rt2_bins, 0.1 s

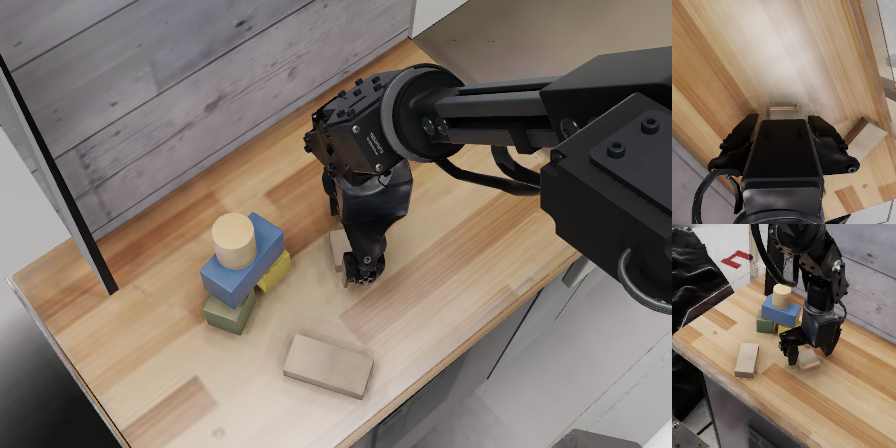R 283 -30 26, 0 1 -100, -85 52 0, 49. Camera 94 157 568, 34 -31 -89, -67 -75 1

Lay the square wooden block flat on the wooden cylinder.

0 128 128 126 128 128 127 2
